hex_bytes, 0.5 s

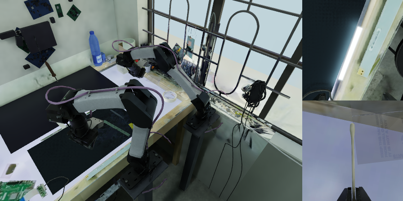R -60 799 1088, 33 82 46, 84 -4 -54, 3. L -261 699 471, 1 100 -1, 90 -1 -43, 39. Camera 856, 0 69 73, 100 0 0

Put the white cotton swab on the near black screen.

57283E63B99F8035C6FFF800800800800800800905
